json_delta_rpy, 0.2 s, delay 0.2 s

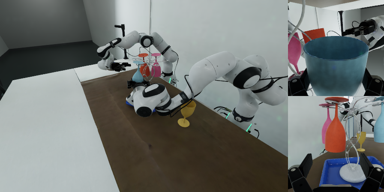R 529 -352 216, -52 84 11, 84 53 -7, 87. L 589 -77 232, -41 -91 -4, 91 -41 9, 79. Camera 936 569 616, -43 -69 -58, -85 53 -1

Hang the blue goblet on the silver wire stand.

{"right": {"grip": 1.00}, "left": {"position": {"x": -4.1, "y": -1.3, "z": -1.8}, "rotation": {"roll": -0.6, "pitch": 0.8, "yaw": -0.2}, "grip": 0.45}}
